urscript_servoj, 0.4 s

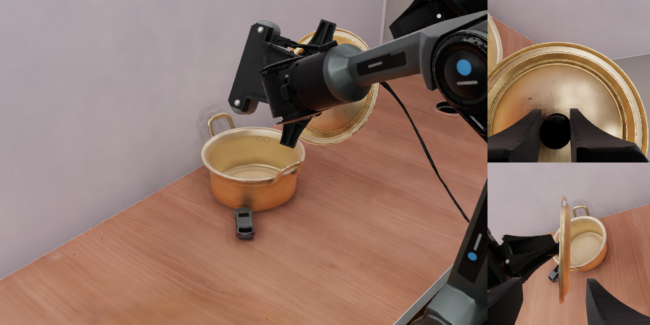R joints -19 49 -54 37 60 -12, 241 -110 297, 73 32 -61, 2 -90 -44, 50. L joints -8 85 -49 -84 49 34, 342 -39 217, 46 -79 -40, -1 -46 89, 23. Camera -174 643 615, 59 -61 -53, -73 -68 -2
servoj([-0.3308, 0.8488, -0.9393, 0.6377, 1.0543, -0.2181]) # right
rq_move(126) # right
servoj([-0.1442, 1.4753, -0.8490, -1.4583, 0.8565, 0.5906]) # left
rq_move(196) # left

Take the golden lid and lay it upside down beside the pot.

servoj([-0.3194, 0.8490, -0.9396, 0.6377, 1.0543, -0.2042]) # right
rq_move(128) # right
servoj([-0.1422, 1.4678, -0.8443, -1.4852, 0.8901, 0.6108]) # left
rq_move(255) # left
